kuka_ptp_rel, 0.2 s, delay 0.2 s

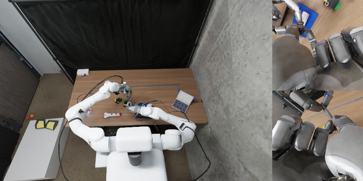R joints -31 -48 -47 -146 -142 57 -1, 457 32 201, 98 12 -16, 15 -97 21, 4, tips -55 -157 227, -54 -168 228, -30 -144 134, -9 -147 131, 10 -154 123. L joints -10 56 67 -119 2 21 -54, 476 42 234, -40 -5 -91, 89 -27 -38, 6, tips -55 160 219, -55 175 221, -30 153 127, -9 155 123, 10 161 115. Camera -190 -2 1392, 54 -2 -84, -5 -100 -1

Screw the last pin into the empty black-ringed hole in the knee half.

R: GRIP(23.4)
R: SET_thumb({thumb_x -2.3, thumb_y 3.9, thumb_z 2.0})
R: SET_index({index_x -0.8, index_y -2.0, index_z 0.9})
L: PTP_REL {A1 0.03, A2 -0.04, A3 -0.01, A4 -0.06, A5 -0.02, A6 -0.05, A7 -0.07}
L: GRIP(0.0)
